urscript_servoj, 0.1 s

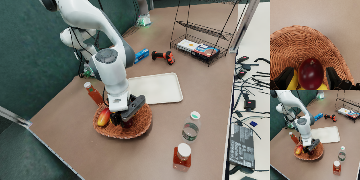R joints -23 30 -9 -104 -1 136 -18, 554 -358 106, -2 -9 -100, -20 -98 10, 68. Camera 824 -542 635, -46 51 -73, 86 46 -21
servoj([-0.4007, 0.5149, -0.1545, -1.8125, -0.0088, 2.3719, -0.3075])
rq_move(0)

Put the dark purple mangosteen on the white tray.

servoj([-0.3995, 0.5183, -0.1563, -1.8146, -0.0096, 2.3772, -0.3016])
